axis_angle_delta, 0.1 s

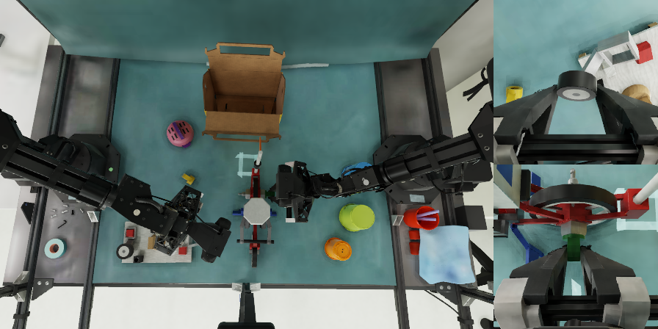R -76 -77 52, 1 63 -78, 100 -2 0, 11. L -143 156 92, 2 5 -100, -91 41 0, 38. Camera -152 -1 784, 21 0 -98, 0 -100 0

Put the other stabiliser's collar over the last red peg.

right position: 0.0 0.0 0.0; rotation: 0.08 -0.95 -0.30 0.1; gripper: 0.0
left position: -1.5 0.6 0.8; rotation: 0.80 -0.54 -0.26 11.8; gripper: 0.0
